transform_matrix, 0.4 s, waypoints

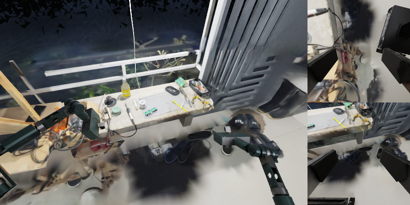R 599 -403 182, 74 2 -67, 2 -100 -1, 80. L 589 308 188, 6 -26 -96, -98 -22 0, 80. Base. Camera 107 1 935, 70 0 -71, 0 -100 0
right matrix: 0.669 0.021 0.743 0.599 0.005 -1.000 0.023 -0.403 0.743 -0.011 -0.669 0.182; gripper: 0.080
left matrix: 0.209 -0.976 0.062 0.589 -0.942 -0.218 -0.257 0.308 0.264 -0.004 -0.964 0.188; gripper: 0.080
base: 0.000 0.000 0.000

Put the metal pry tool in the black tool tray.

right matrix: 0.669 0.020 0.743 0.599 0.005 -1.000 0.023 -0.403 0.743 -0.012 -0.669 0.182
left matrix: 0.210 -0.976 0.062 0.589 -0.941 -0.219 -0.256 0.308 0.264 -0.005 -0.965 0.188; gripper: 0.079
base: 0.019 -0.004 0.006
